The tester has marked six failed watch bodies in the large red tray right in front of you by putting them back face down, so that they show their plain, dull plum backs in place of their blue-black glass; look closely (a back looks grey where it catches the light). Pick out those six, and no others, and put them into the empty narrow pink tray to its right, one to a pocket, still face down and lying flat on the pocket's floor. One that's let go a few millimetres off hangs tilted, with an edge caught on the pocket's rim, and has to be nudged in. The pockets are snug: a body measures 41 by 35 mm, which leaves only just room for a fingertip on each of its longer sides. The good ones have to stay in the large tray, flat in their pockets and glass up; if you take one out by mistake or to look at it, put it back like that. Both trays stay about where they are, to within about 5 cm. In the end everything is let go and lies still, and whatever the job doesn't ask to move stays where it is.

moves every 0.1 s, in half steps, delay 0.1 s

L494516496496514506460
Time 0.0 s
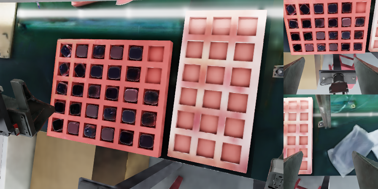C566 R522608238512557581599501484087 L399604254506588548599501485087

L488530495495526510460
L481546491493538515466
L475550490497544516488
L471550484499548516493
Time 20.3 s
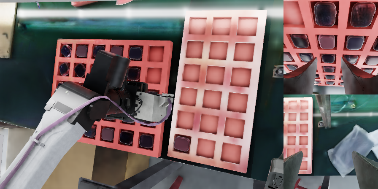C566 R522608238512557581599501484087 L420663258502600505487505401042

L445490566502506496500
L445490566502506498500
L443492566504506498500
L441492566504504498500
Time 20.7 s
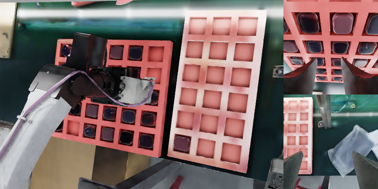C566 R522608238512557581599501484087 L410664268501600504487504401042

L438492565
L437492567
L438492565
L437492567504504498500
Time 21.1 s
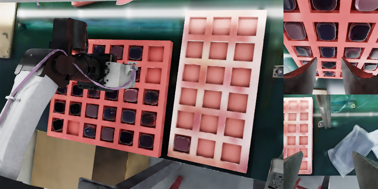C566 R522608238512557581599501484087 L399664277500600504487504401042

L437492567
L438494565504504498500
L440498560504502500500
L446500554
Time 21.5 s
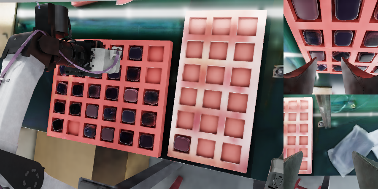C566 R522608238512557581599501484087 L388665287500600505487505401042

L453498547
L463496537
L470498530
L474502526
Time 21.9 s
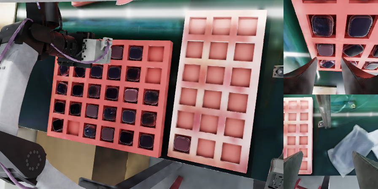C566 R522608238512557581599501484087 L382666293500600505486505401042

L476504524502500500500
L477504520
L479500520
L479500518502496500500
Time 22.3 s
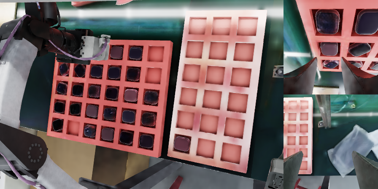C566 R522608238512557581599501484087 L379668295500600505485505401042

L479502518
L479504514502494500500
L483502511502494500500
L485496511504494500500
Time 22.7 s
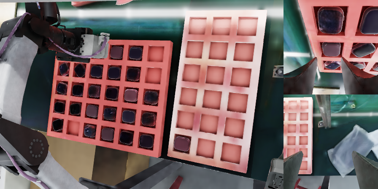C566 R522608238512557581599501484087 L378670296500600504486504401042

L487492511504496500500
L489492511
L489492511
L487492511504496500500
L490494507
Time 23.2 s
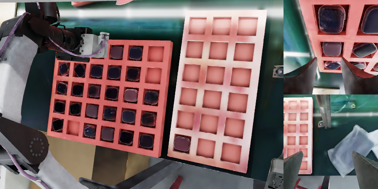C566 R522608238512557581599501484087 L377670297499600505487505401042

L494498502
hold
hold
hold
